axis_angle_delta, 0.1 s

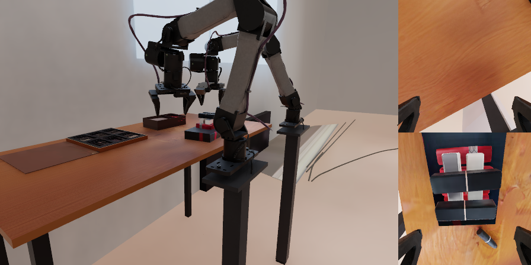R 291 -39 142, 1 1 -100, 99 10 1, 89. L 249 283 151, 20 -14 -97, -57 -82 0, 89. Camera -290 914 287, 54 -80 -24, -83 -56 0

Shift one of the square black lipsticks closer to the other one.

right position: -0.2 -0.1 -0.3; rotation: -0.73 0.49 0.48 0.8; gripper: 8.9
left position: 0.2 -0.1 0.3; rotation: -0.56 -0.82 0.09 0.9; gripper: 8.9
